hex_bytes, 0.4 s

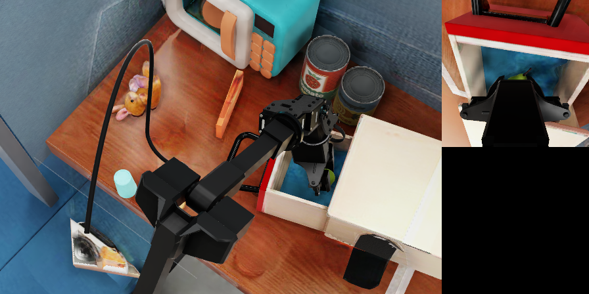R 152 838 330, 23 95 -22, 24 16 96, 27. Camera 915, 0 91 41, 100 0 0

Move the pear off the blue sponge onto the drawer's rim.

7FA8078057FF8057E8E48
